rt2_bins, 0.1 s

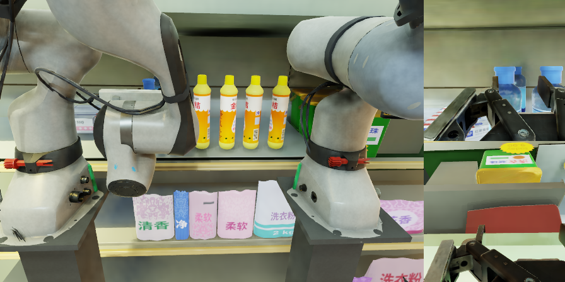R 141 -517 411, 50 -2 -86, 1 100 -1, 88. L 224 131 200, 95 1 31, 1 -100 0, 52. Camera -533 0 369, 92 -6 -38, -5 -100 2

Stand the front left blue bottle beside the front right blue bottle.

1 128 128 128 128 128 128 0 128 128 128 128 128 128 104
